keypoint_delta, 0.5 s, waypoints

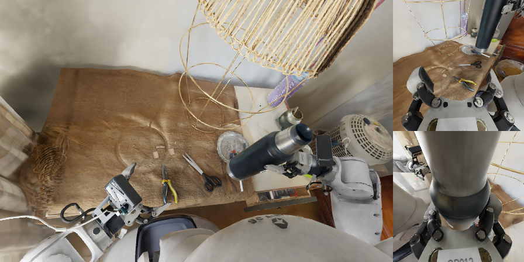R 336 429 201, -95 14 28, 28 -1 96, 93. L 44 508 114, 69 6 72, 72 0 -69, 126. Camera 701, 26 85 46, 96 -29 0

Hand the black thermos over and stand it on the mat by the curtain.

R401508495517498483462501409 L538498522508491455543491486
